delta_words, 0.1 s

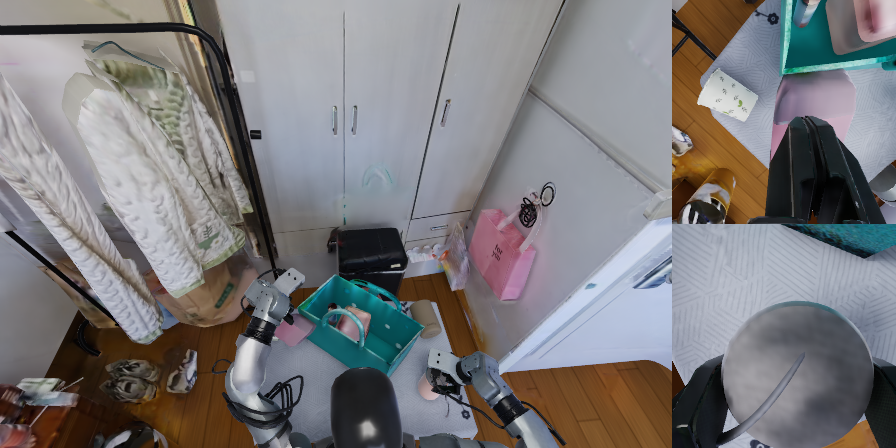R 285 941 281, -40 91 12, 37 4 93, 62. L -117 779 402, 28 93 25, 77 -6 -64, 0. Camera 1039, 0 74 67, 100 -1 0

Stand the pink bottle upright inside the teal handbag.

R right 2 up 61 away 6 tipaway 6 cw 6 tipleft 8 close 41 L right 0
